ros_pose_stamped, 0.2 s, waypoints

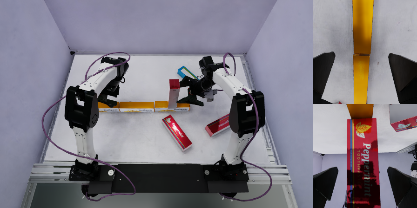R 357 -111 149, -1 56 -83, -100 2 2, 91. L 355 246 119, -1 49 -87, 100 0 -1, 91. Camera -160 6 960, 49 1 -87, 0 -100 -1
right_pose: {position: {x: 0.3565, y: -0.1107, z: 0.1492}, orientation: {x: -0.668, y: 0.684, z: 0.210, w: 0.202}}
right_gripper: {position: 0.0913}
left_pose: {position: {x: 0.3550, y: 0.2457, z: 0.1188}, orientation: {x: -0.684, y: -0.685, z: -0.175, w: 0.181}}
left_gripper: {position: 0.0906}

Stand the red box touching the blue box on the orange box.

right_pose: {position: {x: 0.3403, y: -0.1645, z: 0.1709}, orientation: {x: -0.712, y: 0.662, z: 0.148, w: 0.180}}
right_gripper: {position: 0.0910}
left_pose: {position: {x: 0.3551, y: 0.2456, z: 0.1190}, orientation: {x: -0.684, y: -0.685, z: -0.174, w: 0.181}}
left_gripper: {position: 0.0912}
